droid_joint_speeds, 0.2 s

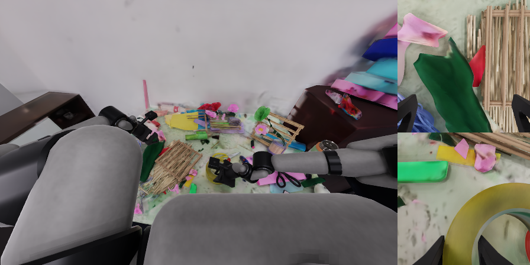R joints -43 53 -88 -117 29 26 -6, 320 -21 91, 13 55 -82, 97 -22 0, 30. L joints -14 74 -18 -117 43 50 -24, 505 311 176, 39 -24 -89, -60 -80 -5, 89. Torso joints 670. Base. Camera 64 60 663, 69 0 -72, 0 -100 0

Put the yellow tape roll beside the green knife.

[-0.03, 0.10, -0.39, -0.22, -0.32, -0.06, 0.00, 1.00, 0.00, 0.00, 0.00, 0.00, 0.00, 0.00, 0.00, 0.00, 0.000, 0.000, 0.000, 0.00]
